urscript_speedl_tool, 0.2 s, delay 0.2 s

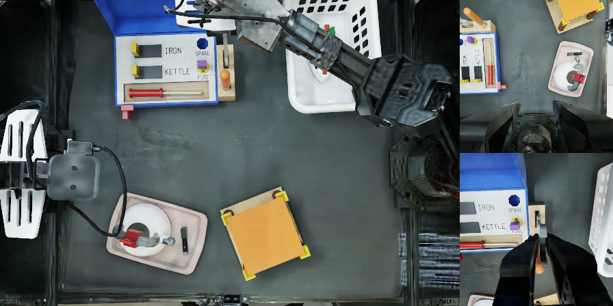R -16 661 266, 0 99 16, 100 -1 3, 7. L -229 516 -7, 26 97 -1, 0 -1 -100, 40. Camera 857, -1 100 4, 100 1 0

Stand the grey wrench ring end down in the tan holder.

speedl(in_tool([0.000, -0.002, 0.014, 0.00, 0.00, 0.00]), a=5) # right
rq_move(255) # right
speedl(in_tool([0.000, 0.000, 0.000, 0.00, 0.00, 0.00]), a=5) # left
rq_move(93) # left
